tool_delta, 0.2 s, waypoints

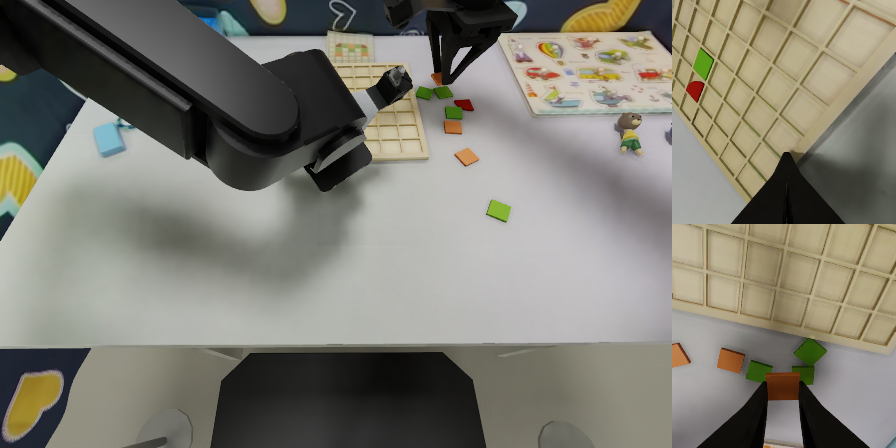R 155 263 396, -1 100 -1, -26 0 97, 23. L -15 301 279, 0 85 53, 56 44 -70, 0. Base. Camera 320, 0 87 49, 100 0 0

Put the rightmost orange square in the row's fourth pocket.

R541517495499498510496 L497499503500498500500 B500500500
